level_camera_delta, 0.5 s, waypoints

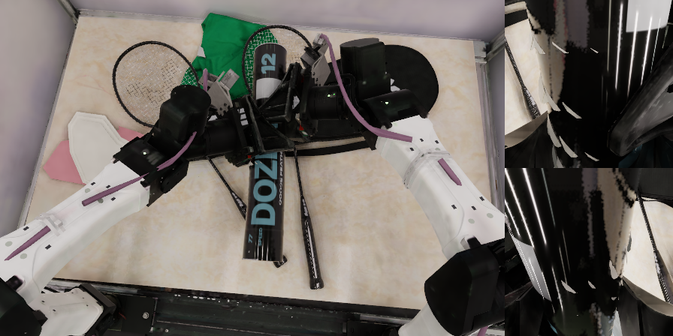R 20 561 236, -89 43 16, 42 90 -6, 63. L 41 566 192, 86 41 31, 44 -90 -2, 62. Camera 776, -1 97 26, 100 1 0

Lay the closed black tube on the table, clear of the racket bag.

R500500500501500500459 L500500500501500500525
